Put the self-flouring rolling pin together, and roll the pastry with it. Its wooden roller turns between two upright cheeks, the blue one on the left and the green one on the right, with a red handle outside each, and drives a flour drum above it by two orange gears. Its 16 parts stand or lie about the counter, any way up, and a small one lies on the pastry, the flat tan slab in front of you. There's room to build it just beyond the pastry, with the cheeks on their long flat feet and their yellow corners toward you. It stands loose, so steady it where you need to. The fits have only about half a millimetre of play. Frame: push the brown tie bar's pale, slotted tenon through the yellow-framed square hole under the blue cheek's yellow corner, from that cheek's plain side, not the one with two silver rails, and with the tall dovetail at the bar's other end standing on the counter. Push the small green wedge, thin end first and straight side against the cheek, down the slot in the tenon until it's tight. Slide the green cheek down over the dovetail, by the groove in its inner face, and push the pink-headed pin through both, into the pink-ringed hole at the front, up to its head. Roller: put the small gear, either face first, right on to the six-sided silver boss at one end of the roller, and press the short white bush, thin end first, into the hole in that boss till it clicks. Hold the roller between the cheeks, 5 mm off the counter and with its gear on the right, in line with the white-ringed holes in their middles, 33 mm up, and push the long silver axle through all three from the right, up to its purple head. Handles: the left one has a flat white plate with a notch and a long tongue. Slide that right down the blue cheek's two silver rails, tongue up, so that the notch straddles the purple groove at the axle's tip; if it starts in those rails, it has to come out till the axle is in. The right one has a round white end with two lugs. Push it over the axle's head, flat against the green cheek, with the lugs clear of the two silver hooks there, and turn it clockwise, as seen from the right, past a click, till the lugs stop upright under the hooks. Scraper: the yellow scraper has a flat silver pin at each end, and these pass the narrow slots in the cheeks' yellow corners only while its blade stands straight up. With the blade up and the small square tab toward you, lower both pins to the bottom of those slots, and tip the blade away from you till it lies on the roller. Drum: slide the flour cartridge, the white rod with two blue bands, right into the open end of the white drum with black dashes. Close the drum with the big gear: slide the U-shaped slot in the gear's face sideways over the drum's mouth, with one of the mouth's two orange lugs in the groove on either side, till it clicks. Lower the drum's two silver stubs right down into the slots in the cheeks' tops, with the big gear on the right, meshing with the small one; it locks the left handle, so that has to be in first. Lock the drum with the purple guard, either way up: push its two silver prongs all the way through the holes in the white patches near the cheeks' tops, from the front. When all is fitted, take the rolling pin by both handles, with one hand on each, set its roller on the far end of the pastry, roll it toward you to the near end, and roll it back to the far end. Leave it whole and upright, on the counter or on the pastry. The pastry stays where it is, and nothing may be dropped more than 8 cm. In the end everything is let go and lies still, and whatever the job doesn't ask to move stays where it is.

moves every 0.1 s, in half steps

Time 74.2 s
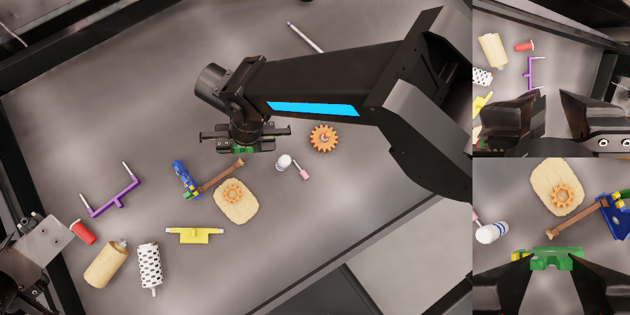C579 R503657282493598483400493502040 L419615236468589534441453566026

R469494525483592510490
R470494527478590509490
R470496527476590509490
R474498525474584508490
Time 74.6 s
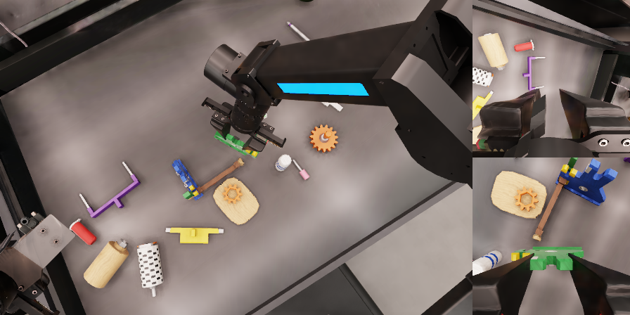C579 R499656287477595478417493556040 L419615236468589534441453566026

R475500524474578508490
R483510517479558505490
R486520512485542504490
R491522506492522501490
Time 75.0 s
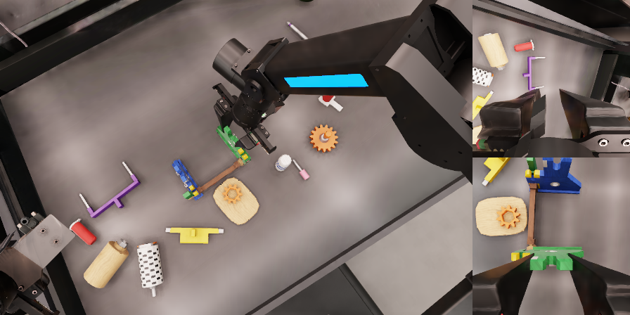C579 R496659289468592477441500581040 L419615236468589534441453566026

R490516503496510502490
R492506504
R492500504
R492498504
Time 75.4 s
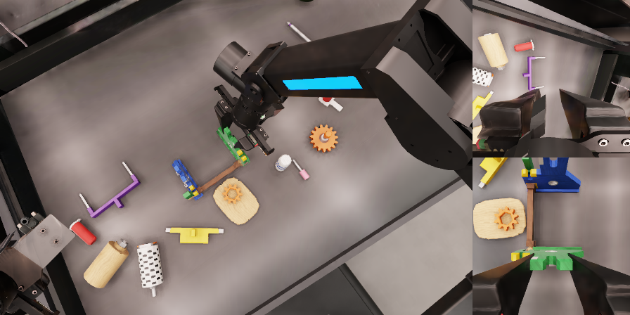C579 R496661289467591476443501582040 L419615236468589534441453566026

R495498504
R495498504
R496498502
R496498502
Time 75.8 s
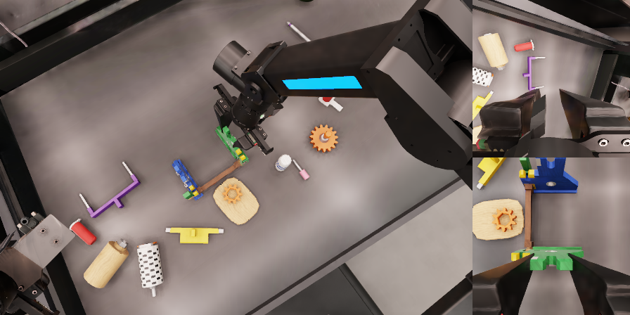C579 R496661290466591477443500582040 L419615236468589534441453566026

hold
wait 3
R500502497
R501506496501500498490
R501508496
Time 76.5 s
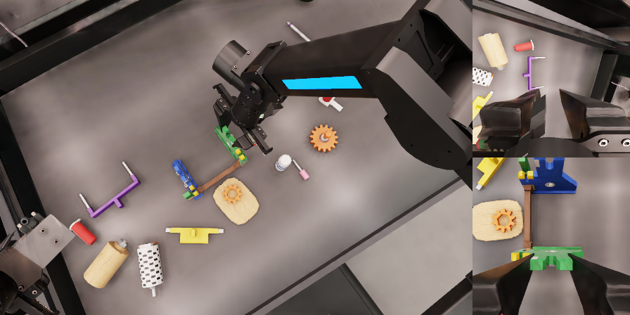C579 R495661290466591477443500582040 L419615236468589534441453566026

R501512496
R502512497
R501512498
R500508500
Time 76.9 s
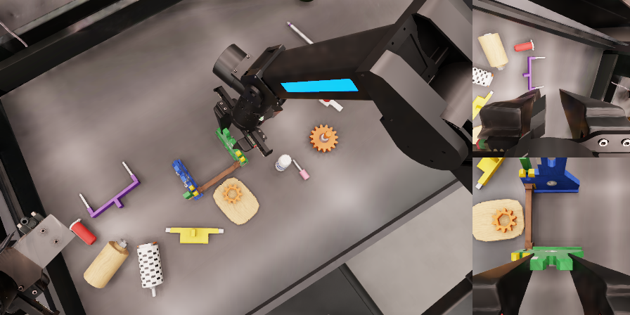C579 R495663289466591477443500582040 L419615236468589534441453566026

R500510500
R499508502
R500510500
R501510498
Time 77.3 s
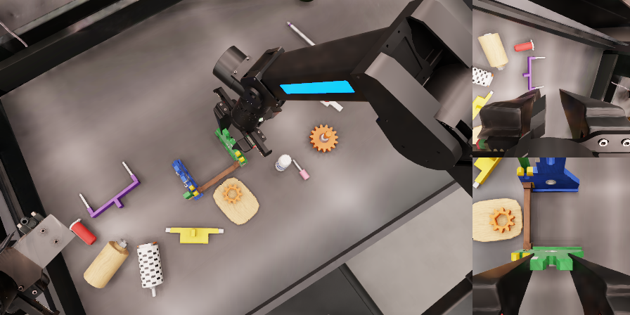C579 R495664289466591477443500582040 L419615236468589534441453566026

R500508500
R500504500
hold
hold
hold
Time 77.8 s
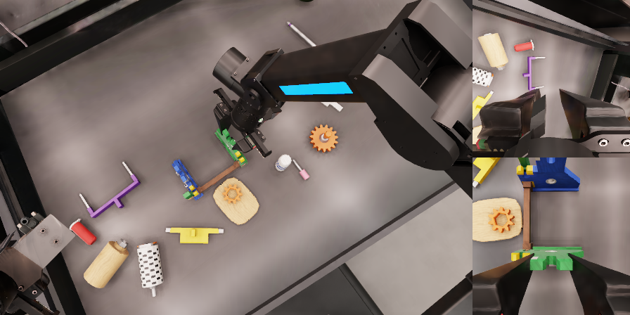C579 R495665289466591477443500582040 L419615236468589534441453566026

hold
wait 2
R502504501
R502506501
R502510501
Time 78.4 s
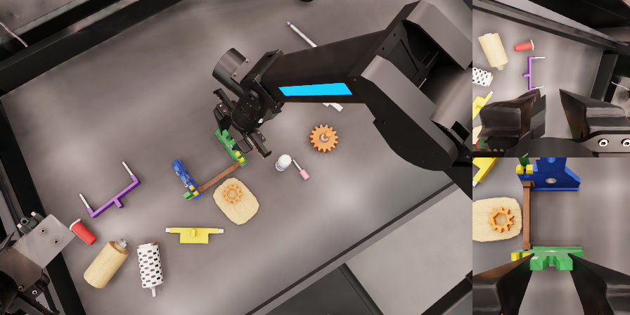C579 R495666289466591477443500582040 L419615236468589534441453566026

R502512501
R502514501
R499514502
R499514502
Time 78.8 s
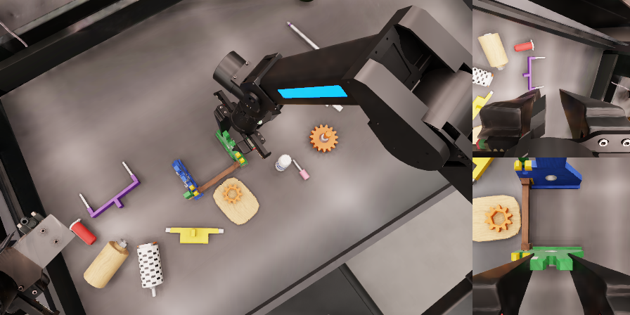C579 R495668289467592477443500582040 L419615236468589534441453566026

R500512500
R500512500
R500514500
R500512500
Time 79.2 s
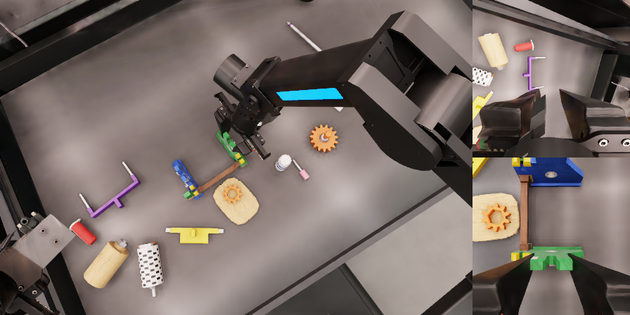C579 R495670289467592478443499582040 L419615236468589534441453566026

R500508500
R500506500
R501506498
R504508498
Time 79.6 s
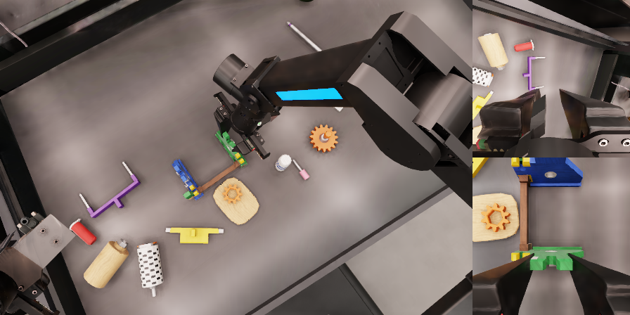C579 R495670289467591477443500582040 L419615236468589534441453566026

R504508498
R504506498
R504506498
R502506497
R502506497
R502506497
R502506497
R502504497
R502506497
R502506497
R502504497
R501504498
R501504498
hold
R500502500
hold
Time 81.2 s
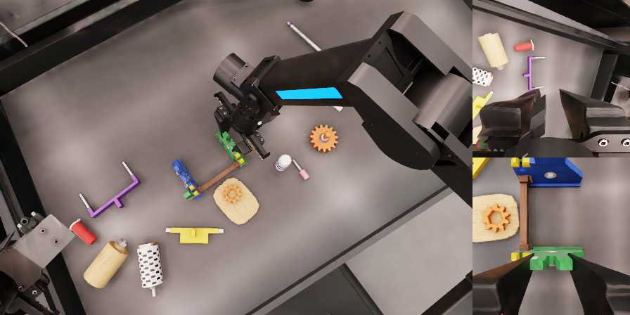C579 R495670289466591477443500582040 L419615236468589534441453566026

hold
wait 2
R501502498500500500532
R501502498500500500532
R501500498500500500526
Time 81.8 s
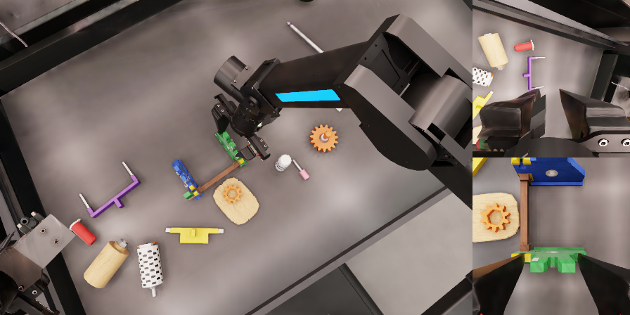C579 R495672289467591477443500582067 L419615236468589534441453566026

R498492503500500503507
R498492503
R496490505
R496490505
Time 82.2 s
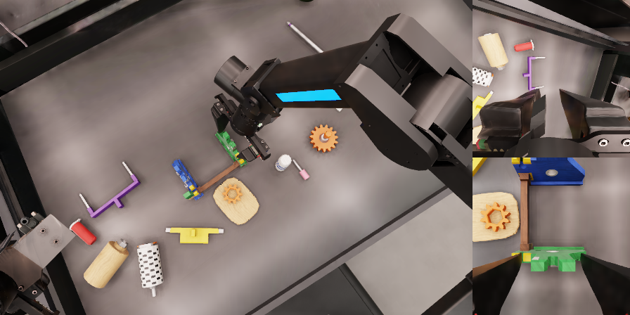C579 R495671289466591477443500582071 L419615236468589534441453566026

R501486506
R505482506
R513466510
R519454511
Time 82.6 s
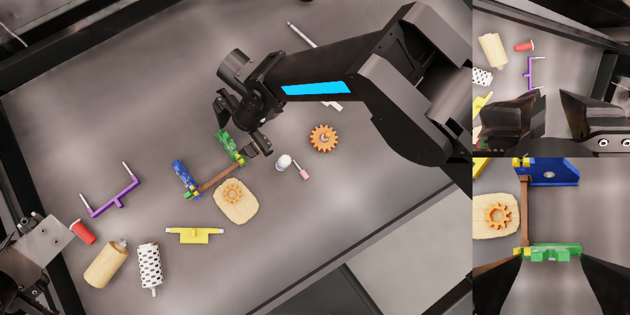C579 R497666291466591478444499583071 L419615236468589534441453566026

R527446517500496500491
R533448519501494498491
R539462514509480502485
R540476510515466503489
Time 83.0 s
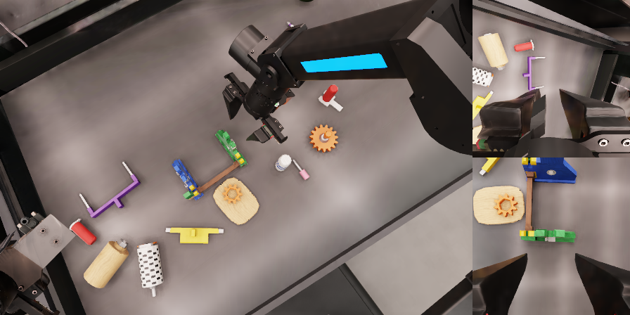C579 R502658294466591478441497580058 L419615236468589534441453566026

R532494497527444507484
R524502488534426511489
R516508485539416511484
R515508486539414511489
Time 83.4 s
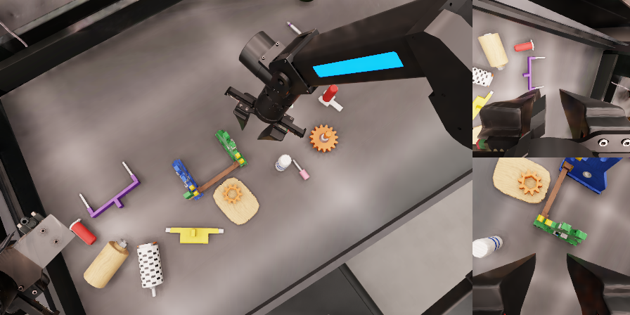C579 R508658291470593480412480542035 L419615236468589534441453566026

R516506489539412511494
R517506490539412511500
R517506487540410510500
R517506487538410509500
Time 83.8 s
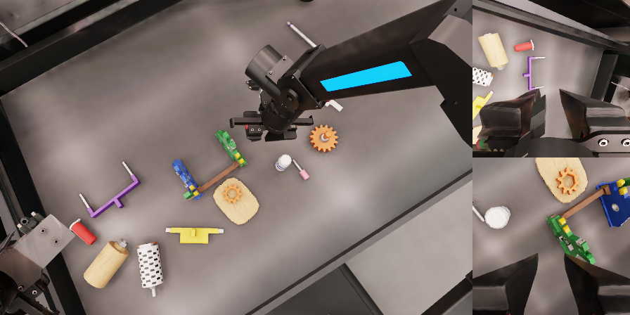C579 R513659288473595486406471485032 L419615236468589534441453566026

R516504489537410507500
R517502490537410507500
R519500491537408507500
R517500490535408506500
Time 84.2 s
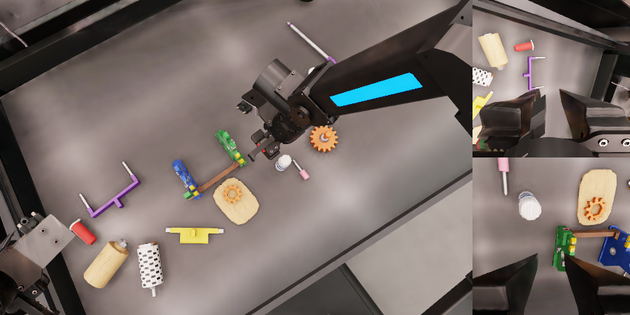C579 R518660285476597491431477432032 L419615236468589534441453566026

R517500490534408505500
R516500489535408503500
R518498489533408502500
R517498490532408501500
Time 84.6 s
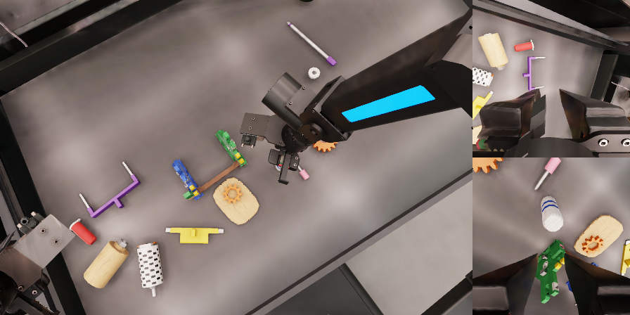C579 R523661283479598497480492402032 L419615236468589534441453566026

R517496490532408501500
R518496489531408498500
R518494486530408497500
R519494487530408497500
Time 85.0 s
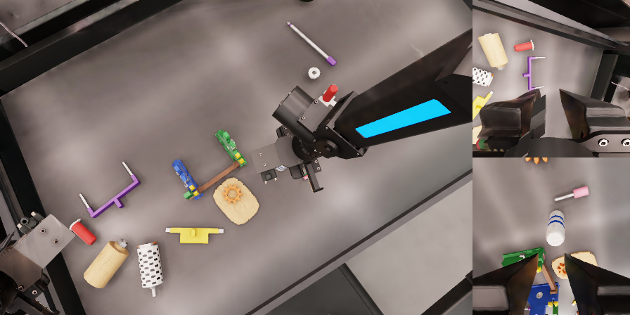C579 R528660280482598502530508405032 L419615236468589534441453566026

R519494487528408496500
R519494487529408494500
R519492487528408493500
R521492485526408492500
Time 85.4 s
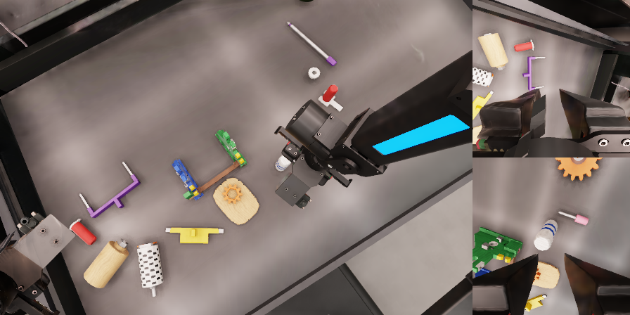C579 R534659277483598509582519445032 L419615236468589534441453566026

R521490485526408489500
R522490484525408486500
R522490484525408486500
R525490483523408485500
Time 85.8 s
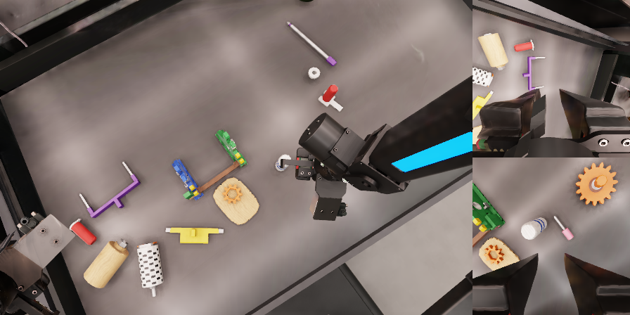C579 R538658275485598514599516494032 L419615236468589534441453566026

R525492483522410484500
R523494485522412484500
R514524491518430486500
R506552495516444489500
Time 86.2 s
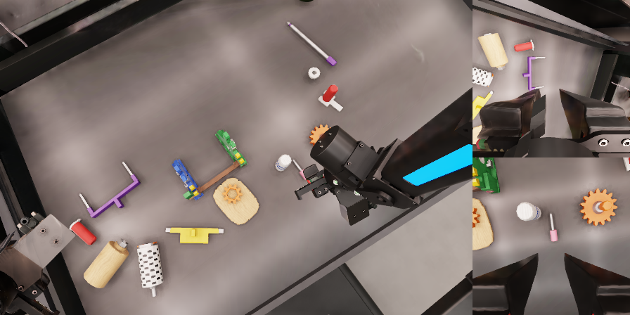C579 R543660272486597520587502549032 L419615236468589534441453566026

R504586495509466494500
R502608497504484498500
R502588497502494501500
R505560494
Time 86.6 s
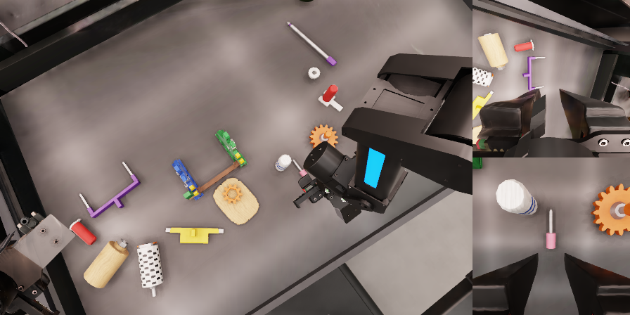C579 R544678272486597521582499558032 L419615236468589534441453566026

R502528494
R502510494
R501500496
R503502492
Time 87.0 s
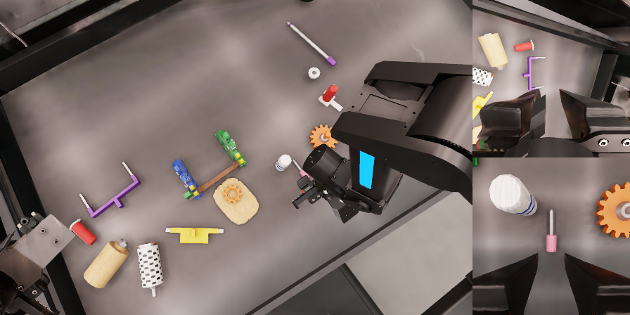C579 R543680272485596522582500558032 L419615236468589534441453566026

R505502494
R505502494
R504502495
R502500497
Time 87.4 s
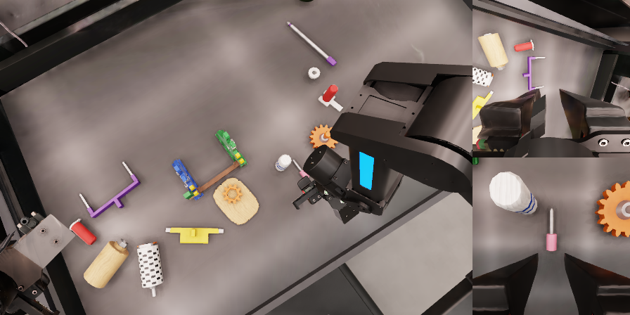C579 R544680271485596522581499558032 L419615236468589534441453566026

hold
hold
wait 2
R498506503
R495514506
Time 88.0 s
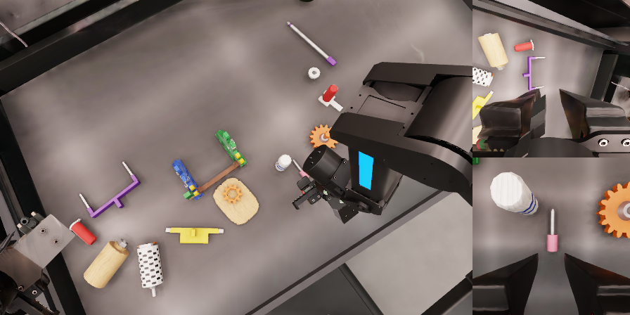C579 R543681272485596522581500558032 L419615236468589534441453566026

R497526508
R498532506
R499532504
R499528504
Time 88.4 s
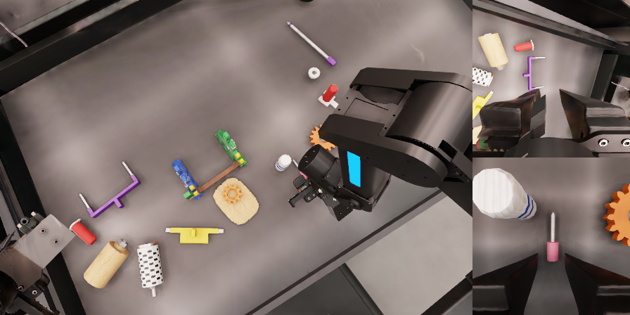C579 R542687273485597521581500558032 L419615236468589534441453566026

R499518504
R499510504
R499506502
hold
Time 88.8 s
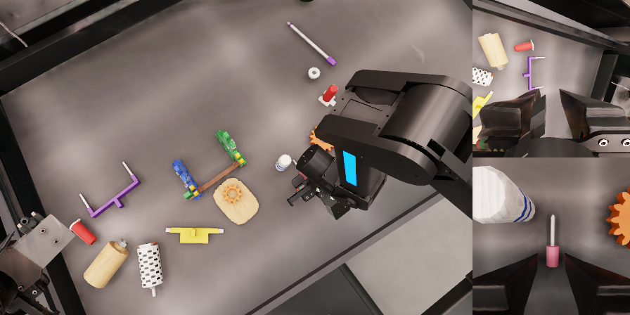C579 R542688273485596522581500558032 L419615236468589534441453566026

hold
hold
hold
R503500500500500500469
R500500500500500500469
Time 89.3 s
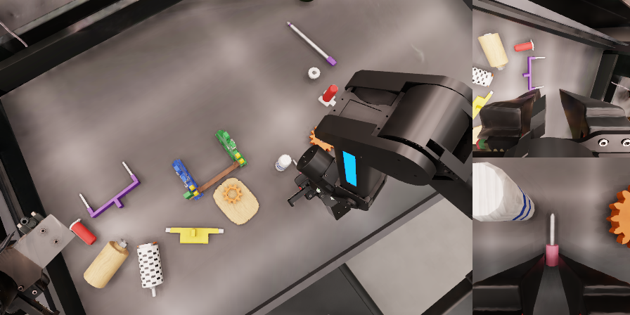C579 R542689273485597521581500558015 L419615236468589534441453566026

R500500500500500500484
R500500500500500500488
R500500500500500500488
R500500500500500500488
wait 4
L508512516502504494508
L516522529503508490508
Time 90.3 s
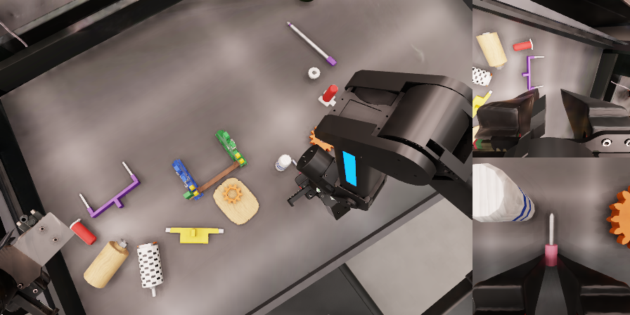C579 R542689273485596521581500558014 L419616237469589535441454566032

L538550553506514475511
L553570569507518463508
R500490500 L570586577509522454512
R500482500 L582592578508522449508
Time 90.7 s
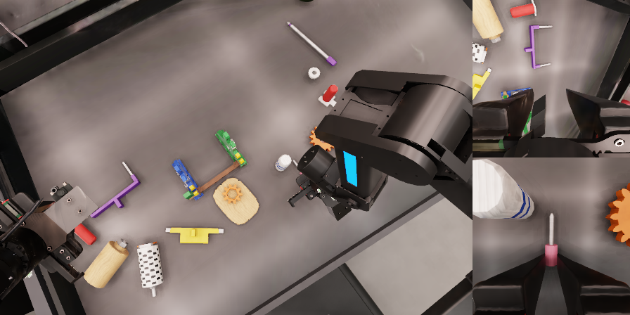C579 R543688273485597521581500558014 L428629251494591541440464571047

R498462503 L594594572508522446512
R496446505 L601594565507520443508
R498432503 L608592552507518440500
R499426502 L611592545505516439500
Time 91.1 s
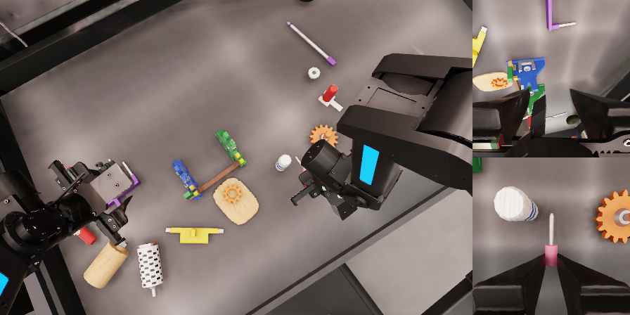C579 R542677273485596522581500558014 L445647264530584545440480577056

R490422500500500497490 L611582532503514442500
R483420500500502493490 L606574521502512444500
R455436494503504485490 L582552511502508457500
R435452487505504479490 L560536502499504467500
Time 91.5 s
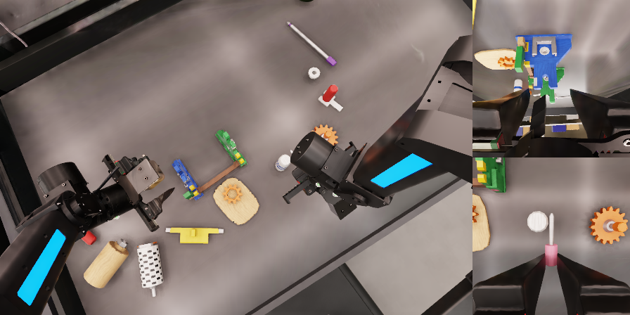C579 R534663273489597523581495558014 L462660268556570543442496581056

R418490477511504476490 L532516501500502483500
R413520473513506475490 L517506497499502492500
R431566472514506478490 L509502494
R447594474513504482490 L510504493
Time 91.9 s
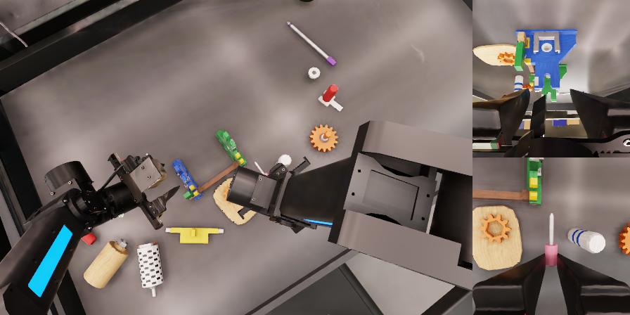C579 R516671267500595531579481558014 L463661269559568544442498581056

R471598486510504487490 L510506493
R479584495509502492490 L510506493
R487550508506502495490 L509504494
R493524510 L505502496
